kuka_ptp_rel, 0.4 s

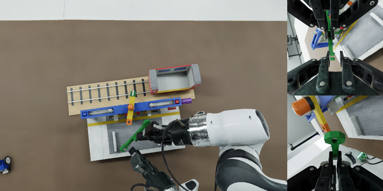R joints 121 -61 -83 -136 -13 155 59, 420 14 224, -11 86 -51, -42 -50 -76, 9. L joints -22 2 -50 -115 48 94 -41, 368 34 222, 57 51 -65, -40 -52 -75, 25. Camera 454 15 873, 15 -1 -99, 0 -100 1

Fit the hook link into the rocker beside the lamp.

R: PTP_REL {A1 -0.13, A2 0.20, A3 0.03, A4 -0.28, A5 0.33, A6 0.55, A7 -0.28}
R: GRIP(0.3)
L: PTP_REL {A1 -0.01, A2 0.01, A3 -0.03, A4 -0.02, A5 0.03, A6 0.01, A7 -0.06}
L: GRIP(25.6)
